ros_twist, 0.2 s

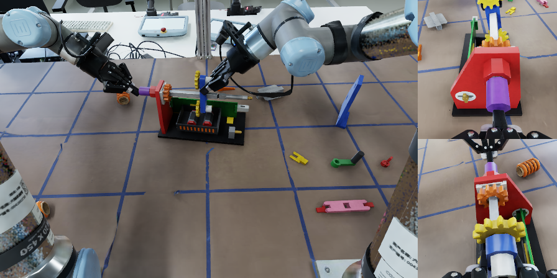R 557 -4 176, 2 71 -70, 97 -17 -15, 28. L 589 215 145, -14 -73 -67, -98 19 0, 0. Camera -16 -11 612, 65 0 -76, -2 -100 -2

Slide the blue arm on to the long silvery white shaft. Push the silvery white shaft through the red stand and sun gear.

right_twist: {linear: {x: 0.006, y: 0.085, z: 0.001}, angular: {x: -0.05, y: -0.32, z: -0.01}}
right_gripper: {position: 0.000}
left_twist: {linear: {x: 0.000, y: 0.000, z: 0.000}, angular: {x: 0.00, y: 0.00, z: 0.00}}
left_gripper: {position: 0.000}
